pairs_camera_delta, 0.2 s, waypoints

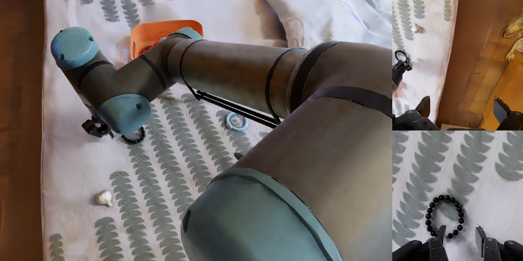R -201 -7 789, 0 43 90, -73 62 -29, 44. L -384 59 336, -20 -3 98, -92 34 -18, 88. Camera 760, 0 -42 -91

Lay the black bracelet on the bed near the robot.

R: position x=+0 y=+0 z=+0 rotation rx=+0.0 ry=+0.0 rz=+0.1 grip=-2 | L: grip=+1
